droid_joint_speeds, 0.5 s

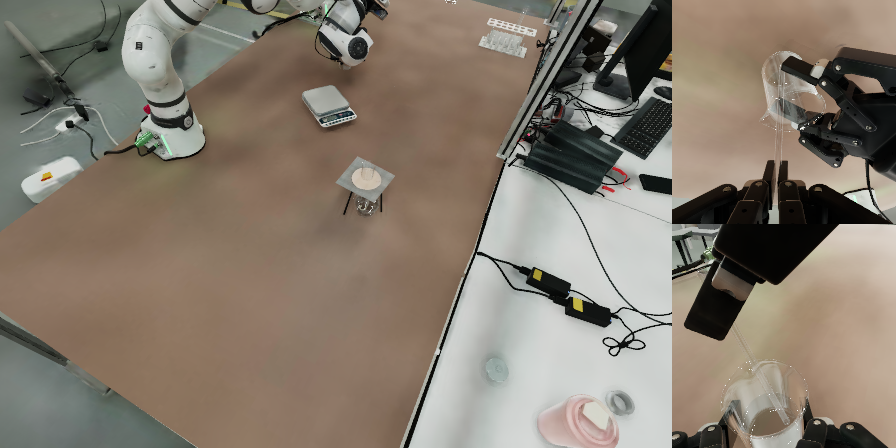R joints 40 49 23 -96 70 144 -127, 260 179 42, -43 69 -58, 85 52 0, 53. L joints -15 -7 -25 -156 -66 131 -29, 230 184 131, -34 -57 -75, 71 -68 19, 6. Camera 854 -1153 880, -23 54 -81, 89 46 6

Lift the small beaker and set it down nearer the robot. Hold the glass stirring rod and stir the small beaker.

[-0.01, -0.15, 0.00, -0.07, -0.04, -0.04, 0.11, 0.85, 0.15, 0.09, 0.17, 0.20, 0.19, -0.49, 0.04, 1.00]
